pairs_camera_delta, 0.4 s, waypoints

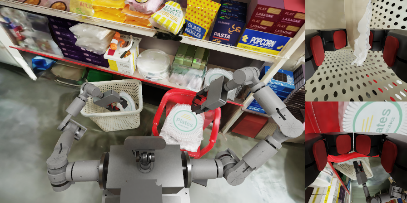R 263 33 1203, -42 36 83, -32 80 -51, 1. L -261 53 1575, 38 32 87, 91 -31 -28, 3. Camera 1616, 2 -54 -84

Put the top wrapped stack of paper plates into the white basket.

R: position x=-2 y=+1 z=-1 rotation rx=+0.1 ry=-0.1 rz=-0.3 grip=-1 | L: position x=-8 y=+74 z=+116 rotation rx=-0.6 ry=-2.0 rz=+1.7 grip=-2
